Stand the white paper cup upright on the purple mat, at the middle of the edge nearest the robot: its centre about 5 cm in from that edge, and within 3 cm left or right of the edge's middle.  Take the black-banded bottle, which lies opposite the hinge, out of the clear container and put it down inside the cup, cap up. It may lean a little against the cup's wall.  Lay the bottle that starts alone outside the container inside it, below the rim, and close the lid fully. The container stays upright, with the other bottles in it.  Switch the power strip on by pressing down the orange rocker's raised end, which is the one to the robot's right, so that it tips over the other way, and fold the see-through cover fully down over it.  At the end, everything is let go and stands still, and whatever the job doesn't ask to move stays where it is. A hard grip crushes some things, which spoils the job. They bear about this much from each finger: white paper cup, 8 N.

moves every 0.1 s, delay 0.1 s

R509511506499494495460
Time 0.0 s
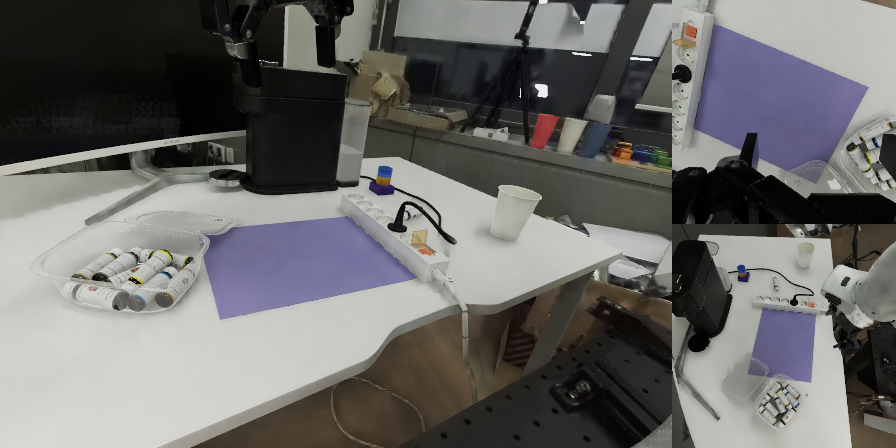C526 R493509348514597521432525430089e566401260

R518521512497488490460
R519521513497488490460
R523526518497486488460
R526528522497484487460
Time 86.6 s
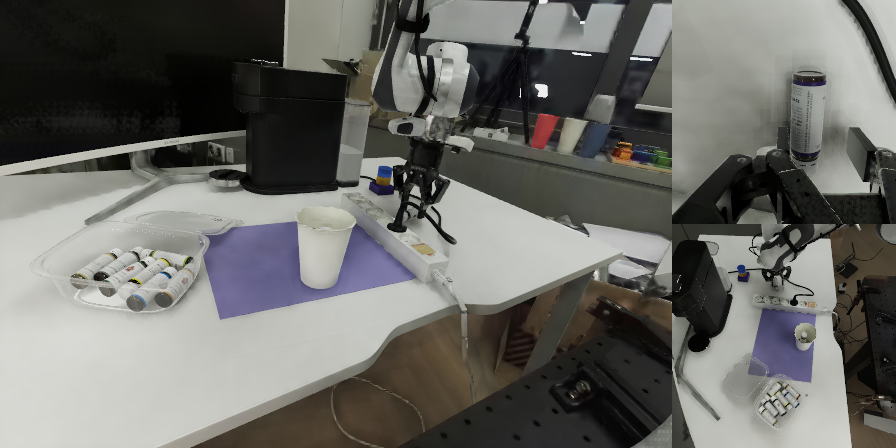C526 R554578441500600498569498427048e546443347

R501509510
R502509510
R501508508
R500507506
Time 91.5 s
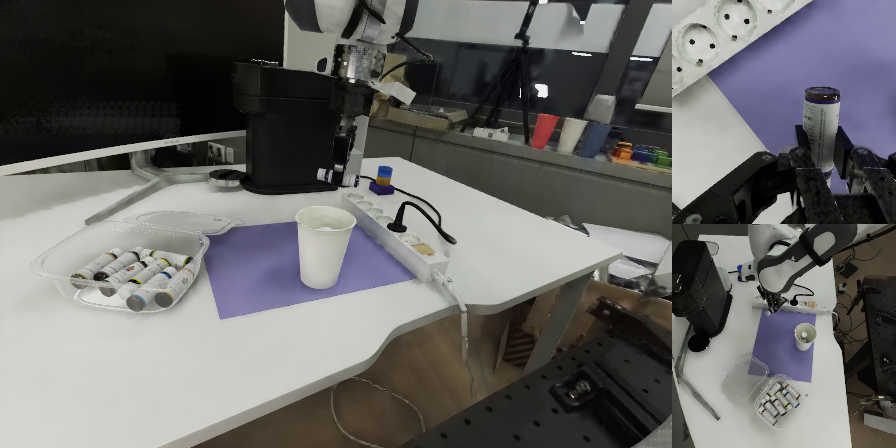C526 R505553410494600492484491402023e532420320

R466498479502524501490
R470498482503522501490
R468498480503522500490
R466497479502523500490
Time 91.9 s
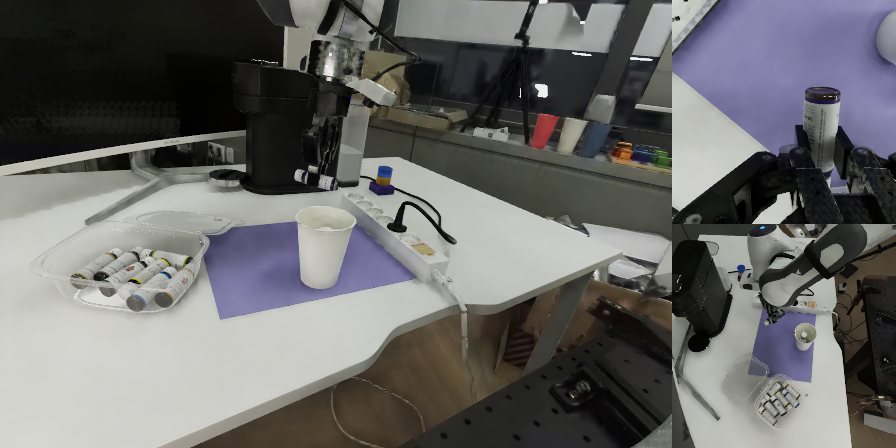C526 R495554403493599492465490407023e530419317

R469497481502521501490
R467497480502522501490
R465498479502524501490
R470498482502522501490
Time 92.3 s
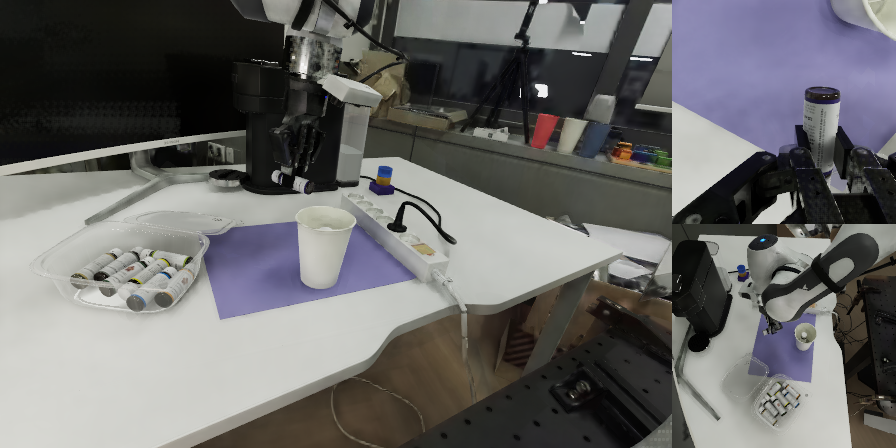C526 R485553396491599492448489416023e527418313

R467498480502522501490
R465498479502524501490
R468498482502521501490
R466498480502522501490
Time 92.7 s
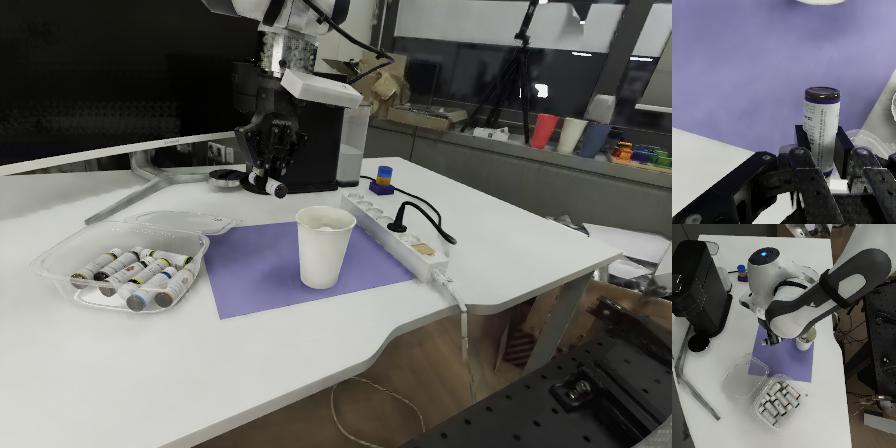C526 R475553390490599493432488428023e525418310

R464498479502524501490
R468498482502522501490
R466498480502522501490
R464498479501523502490
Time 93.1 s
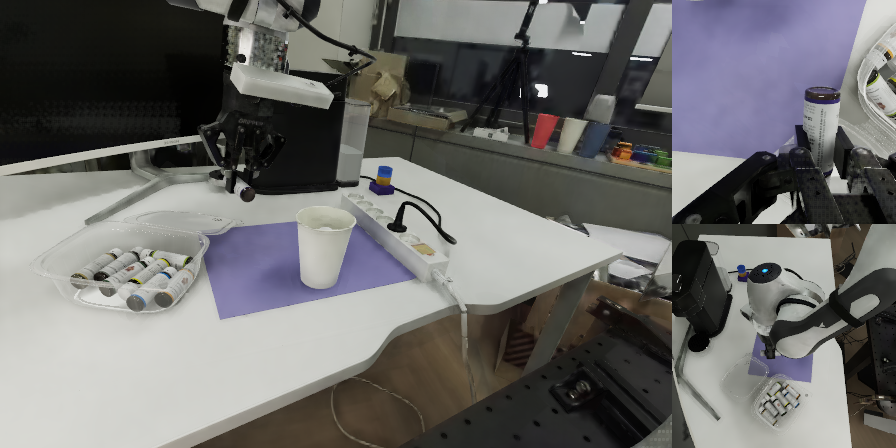C526 R465553383489599494420488442023e522418306

R468499482501521502490
R466500481502522502490
R463501480502524501490
R467502483502522501490
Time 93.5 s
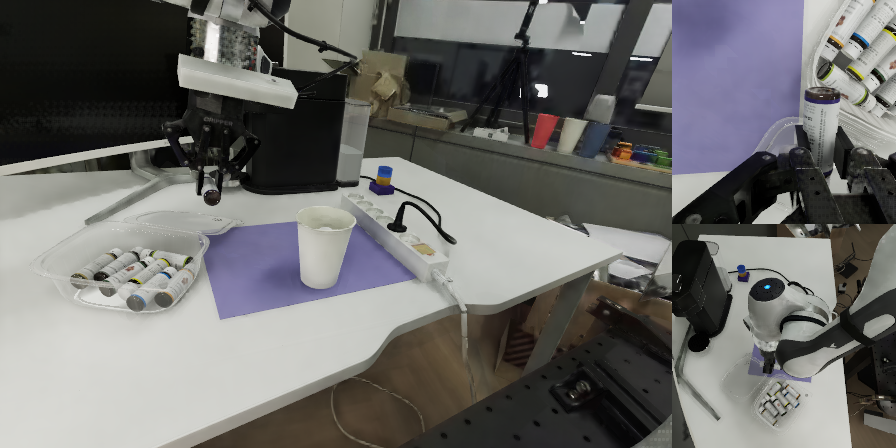C526 R456553376487599495410487459023e520418302

R464504482501522501490
R462507482501523501490
R465508487502521501490
R462513487502522501490
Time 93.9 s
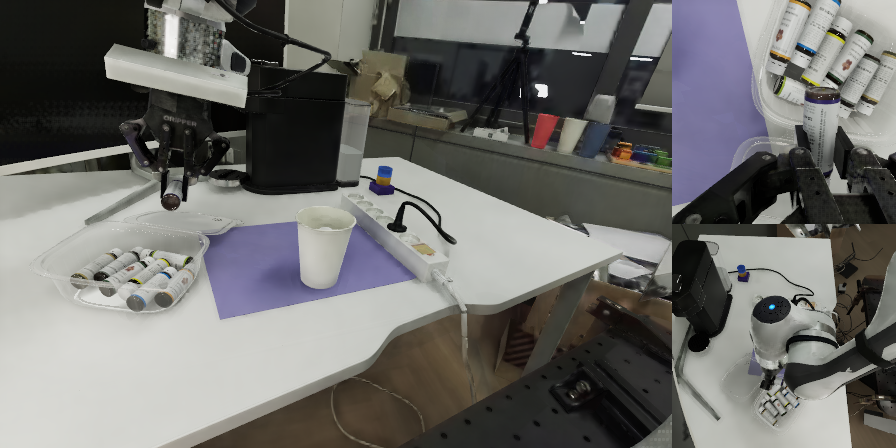C526 R447553368486599496404486478023e517418299

R461516488502522501490
R461517490502521501490
R470515496503516501490
R473515498503514501490
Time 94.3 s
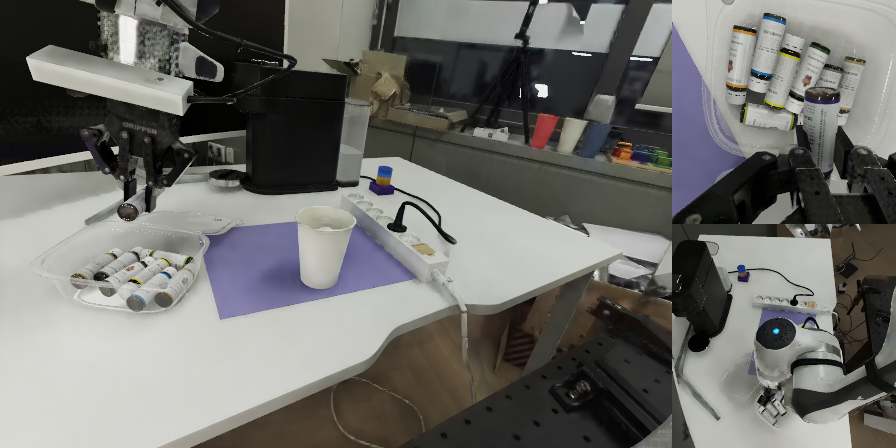C526 R438555362486599498401486495023e514421296

R476514500502513501490
R477514500502512501490
R477513501502511501490
R479512501503509501490
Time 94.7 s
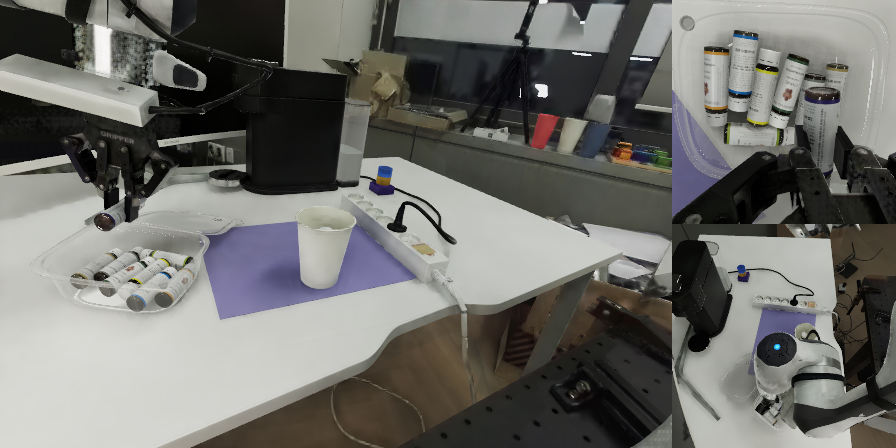C526 R434558359486599498401486504023e510423295

R480511501503508501490
R481511501503508501490
R482510501503508501490
R482510502503508501490
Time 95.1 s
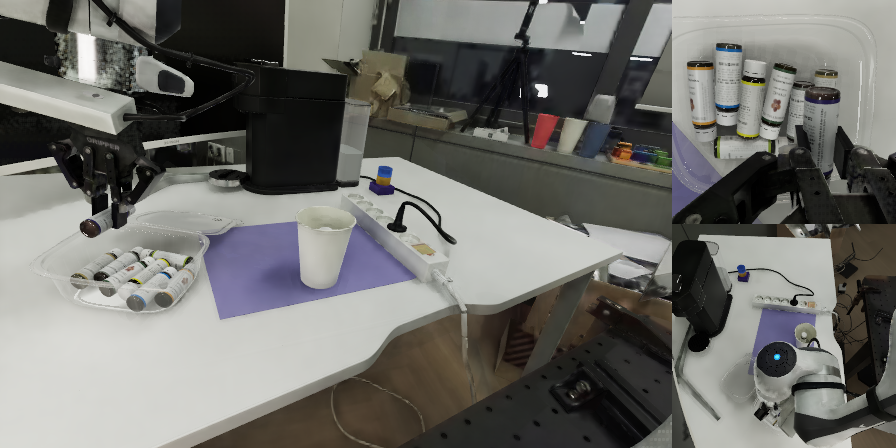C526 R431560358486599499401486510023e508425294

R484509503503507501490
R486508504503505501490
R489507505503504501490
R490506506503503501490
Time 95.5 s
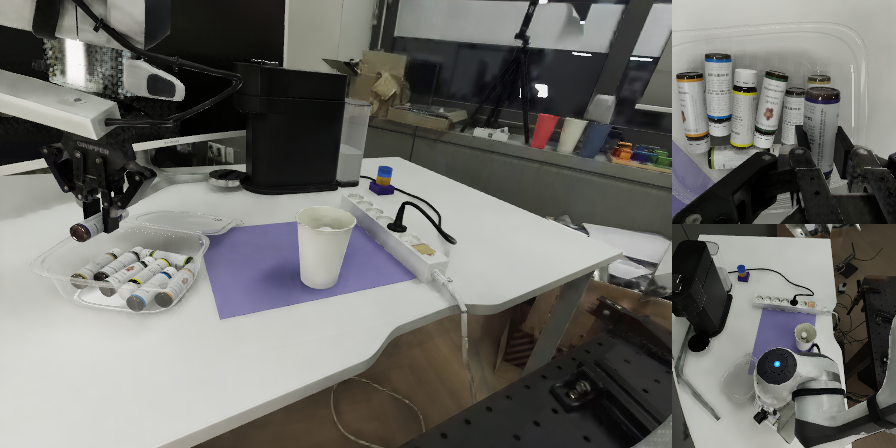C526 R430561357486599499402486512023e507426294

R491505506503503501490
R490505506503503501490
R492505505503503501490
R495504504
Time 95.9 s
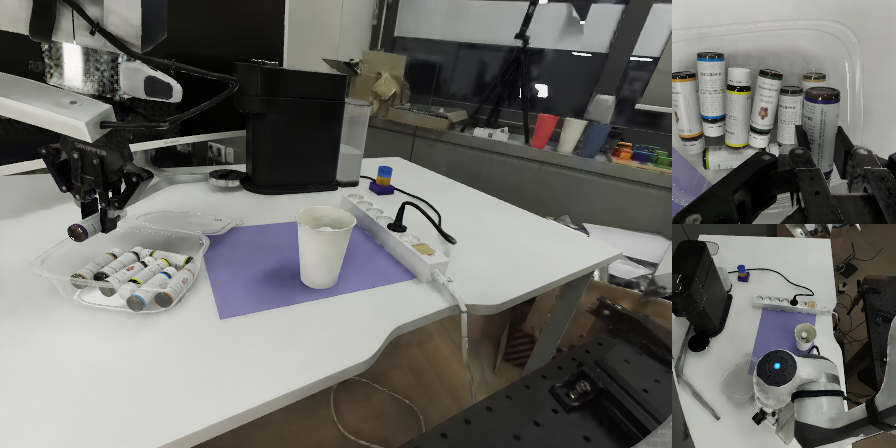C526 R428561358485599501402485514023e506427293

R498502503
R500500502
hold
R501498500
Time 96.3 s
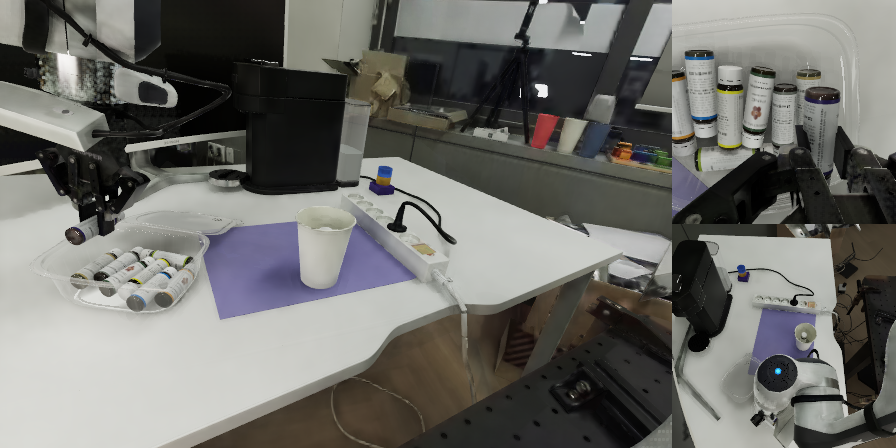C526 R427562359485599503402485515023e505428293

R501498499
R501499498
R501499498
R501499498
R501499498
R501499498
R501499498
R501509498
R502517498
R502519499
R502523501
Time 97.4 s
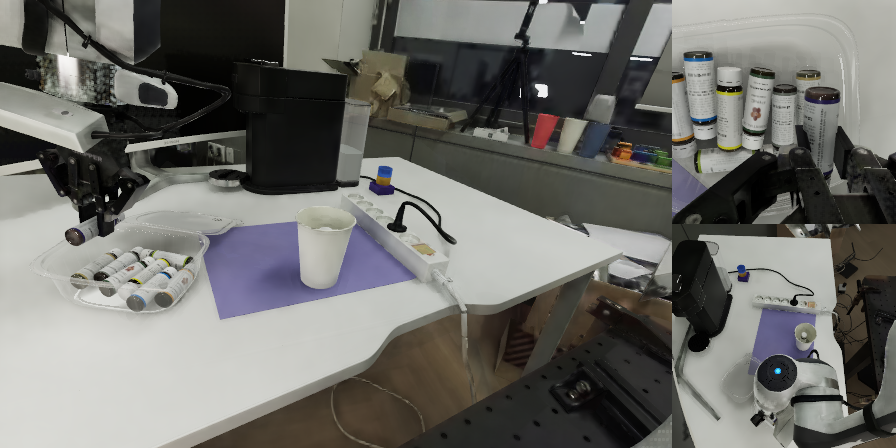C526 R427564358485599502402485516023e504429293

R502523503
R501521504
R500516505
R499514505
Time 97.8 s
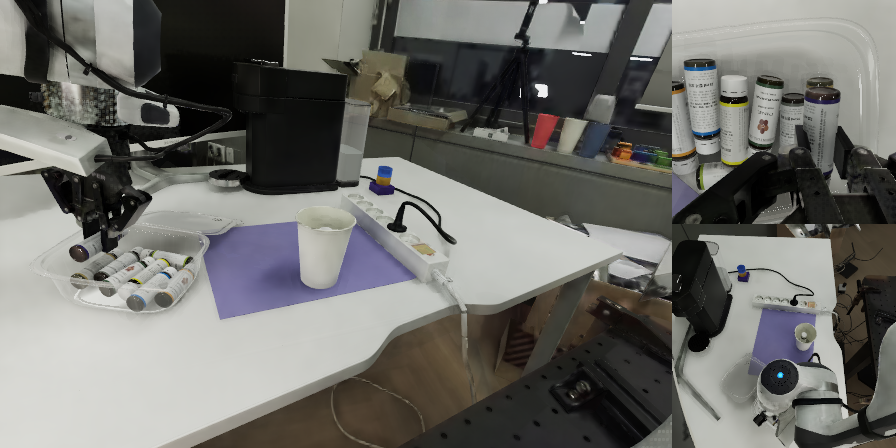C526 R428569357486599503402485517023e503431293

R498513505
R497513505
R497514505
R496514505
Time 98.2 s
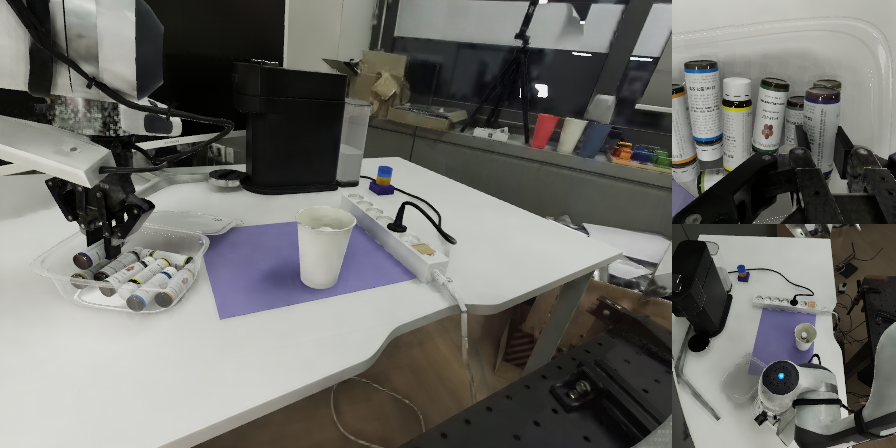C526 R429571357486599503402485517023e502432294

R496512505
R496509505
R496506506
R496505506
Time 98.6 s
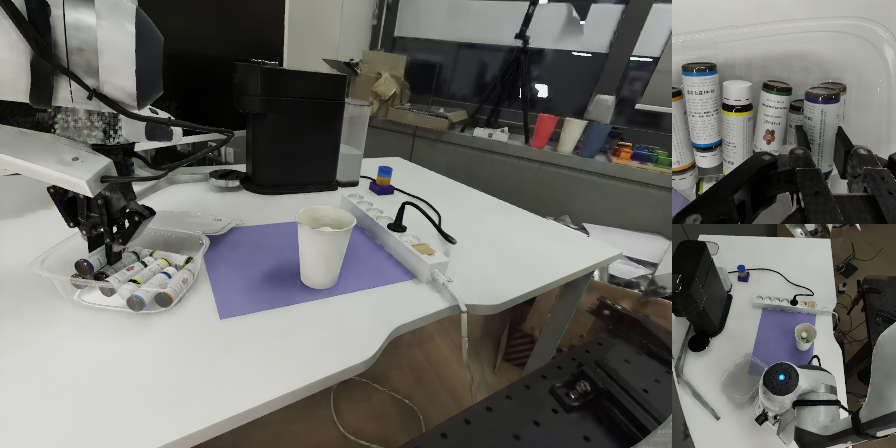C526 R429573357486599503402486516023e501433295

R496504505
R497505505
R498504503
R499503501
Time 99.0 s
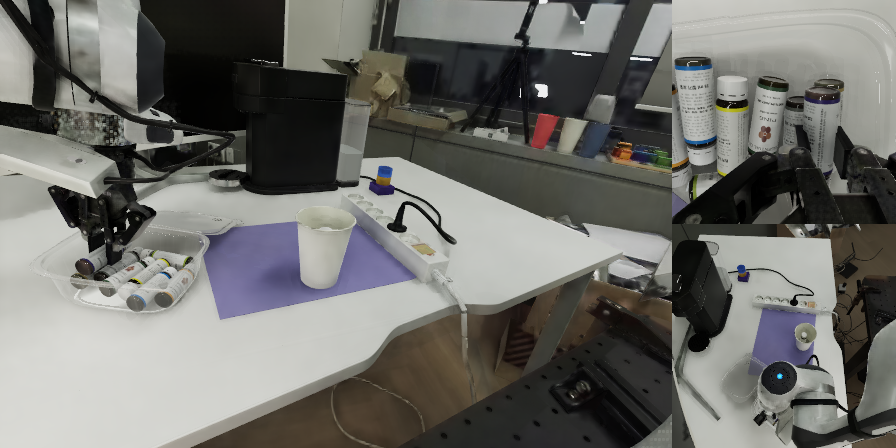C526 R428574359485599502402485515023e501434296

hold
hold
hold
hold
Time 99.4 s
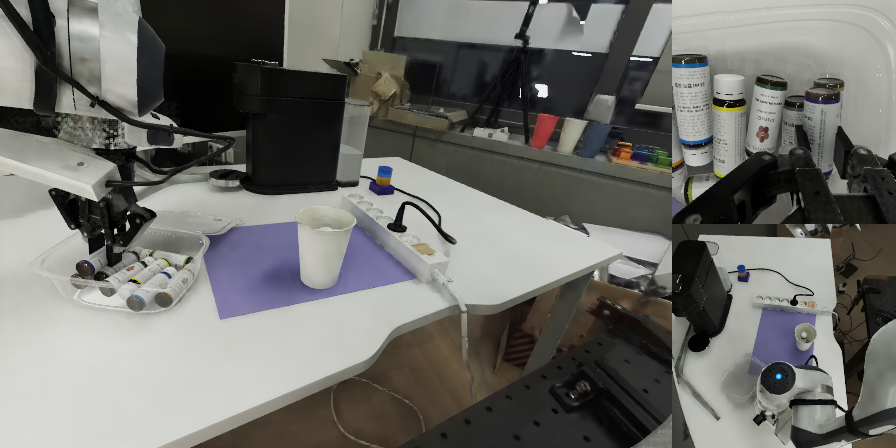C526 R427575359485599502402484515023e500435296

hold
hold
R501499500500500500514
R501499500500500500510
R501499500500500500510
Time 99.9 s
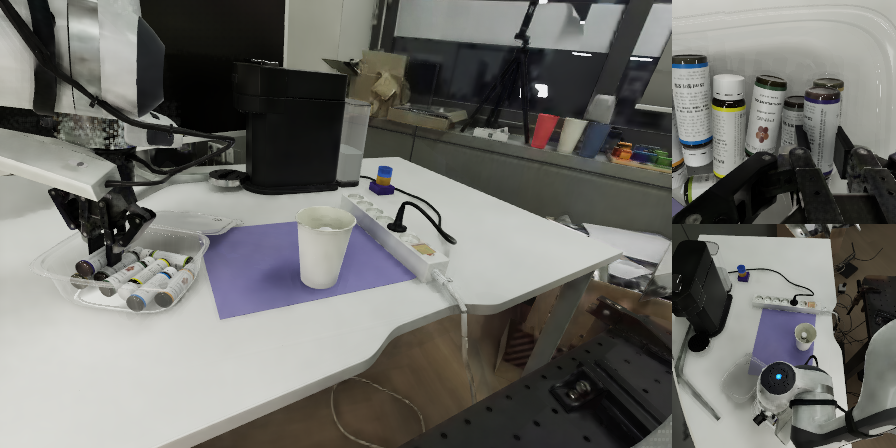C526 R427575359485599502402484515030e501435296

hold
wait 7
R501490499
R501481499
R501466499
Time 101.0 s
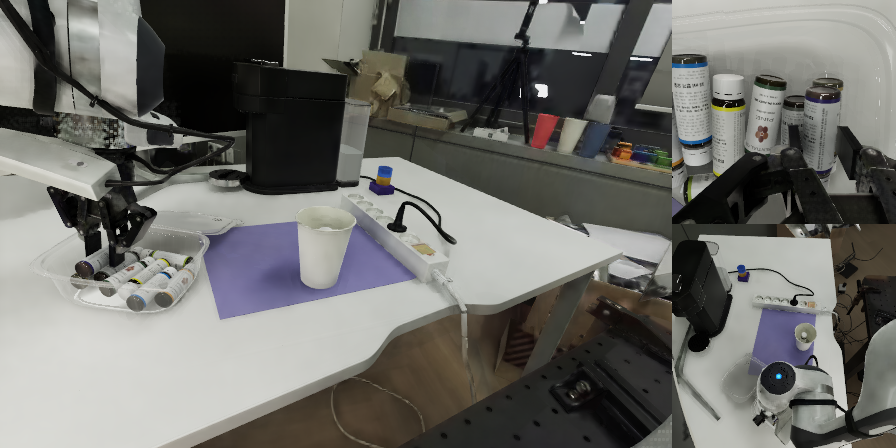C526 R427574359484599503402484515033e501434296

R503455498
R515453501494506500500
R528456504490512501500
R538466508487517503500
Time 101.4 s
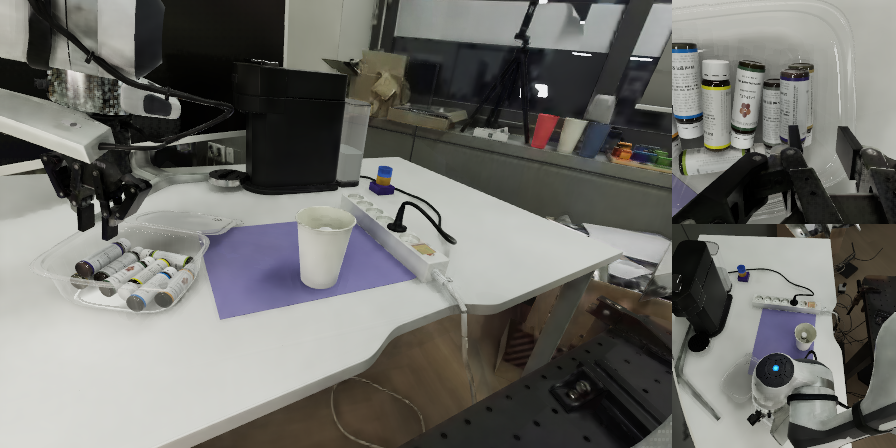C526 R427562362481598501404481519033e506428296

R543475510484520504500
R543483510483521505500
R540488509483521506500
R536491507483520507500
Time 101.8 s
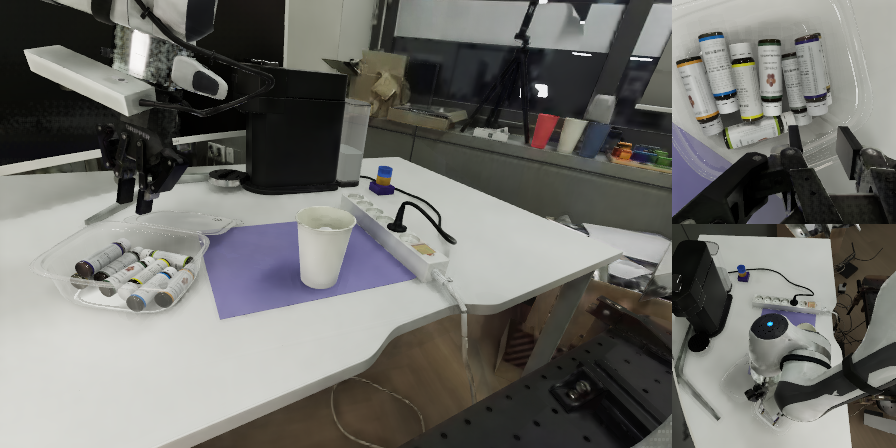C526 R438556369475597493411480541033e513423300

R534492506483520507500
R533494507483519507500
R533494508484519508500
R532498508484519508500
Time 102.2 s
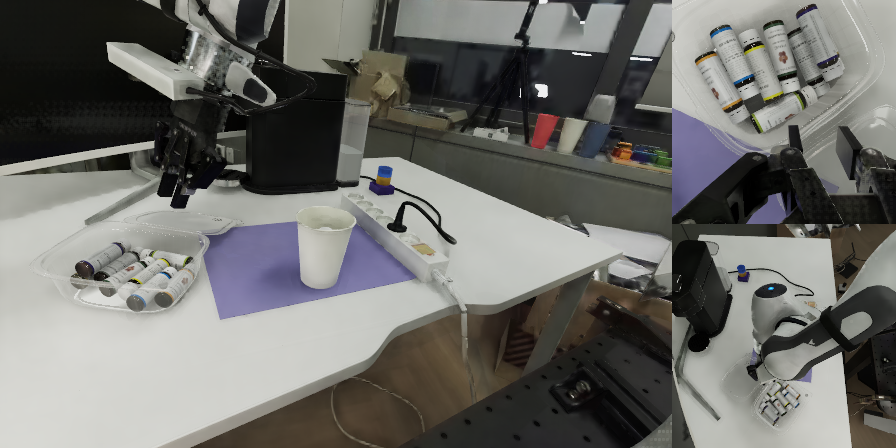C526 R449555374466593485423482562033e518421306

R532500508484520508500
R532506508483520508500
R531510509483520508500
R529516509484518508500
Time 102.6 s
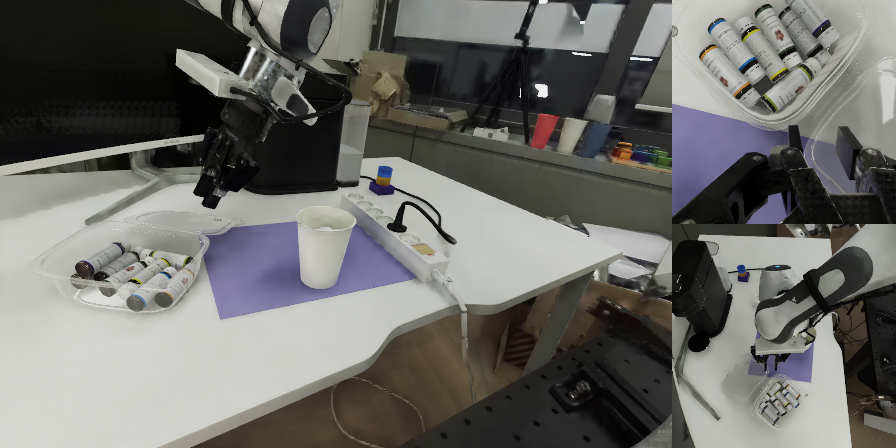C526 R459557379454587480440486579033e523421312

R525521509486516506500
R520524508488513505500
R514523506489511504500
R509521504491509503500
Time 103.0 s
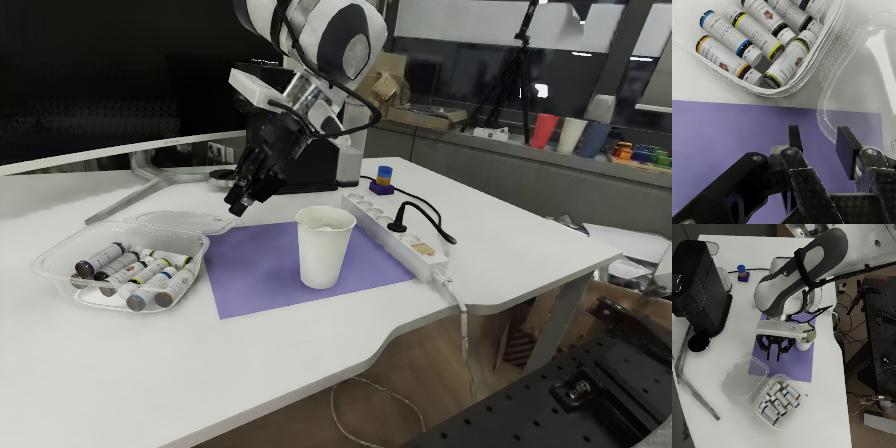C526 R467562383446581479454493588033e525423317

R506517504492507503500
R503513504493505503500
R502511505494504503500
R501510505495504502500
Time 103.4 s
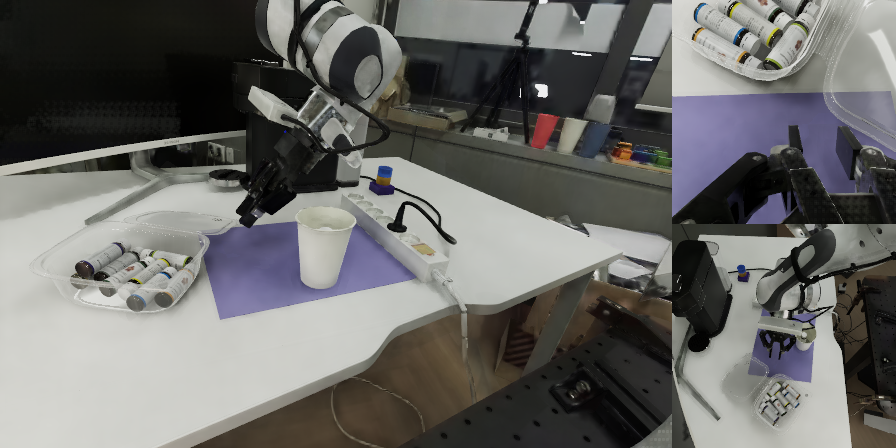C526 R470565383443579478460496592033e525425321

R501510505495504502500
R501511505495504502500
R500510504495503502500
R499508503496502502500
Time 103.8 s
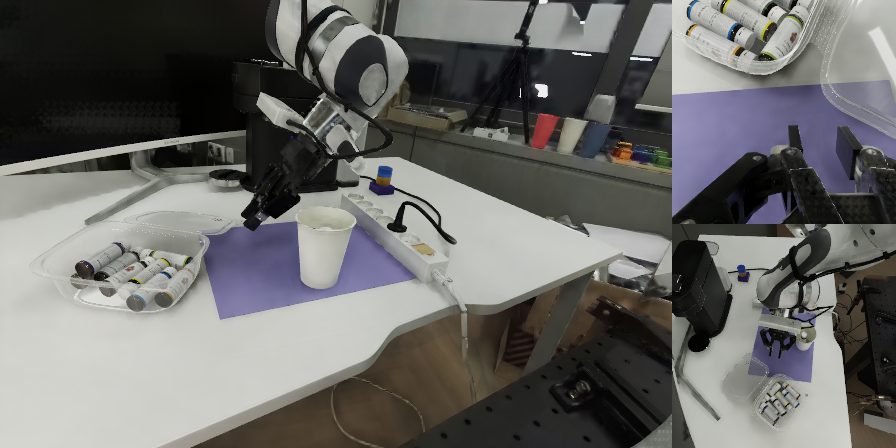C526 R472567384441578479464498593033e525426322

R498506502497501502500
R496504502497500501500
R496504501
R496503501
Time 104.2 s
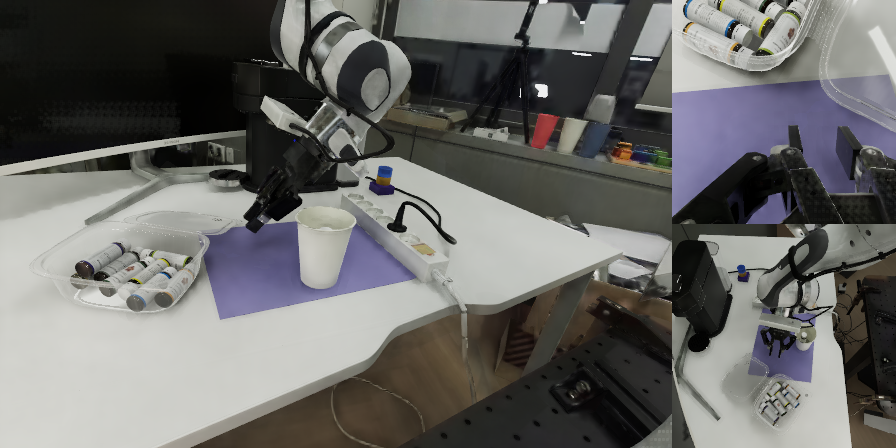C526 R472568385440577478464498593033e525427324

R498504501
R500504501
R500502500
hold
